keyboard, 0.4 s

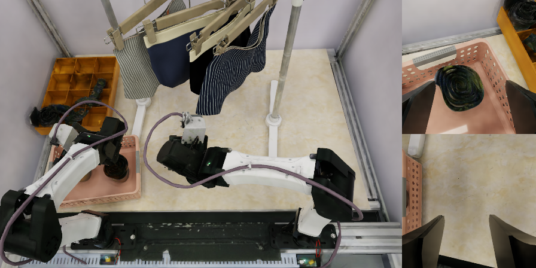R -82 796 371, -25 62 75, 96 23 13, 56. L -434 807 386, -92 30 27, 26 -6 96, 86. Camera 955, -3 87 48, 100 4 0

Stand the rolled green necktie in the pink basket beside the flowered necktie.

L> d4 r9 s1 q1
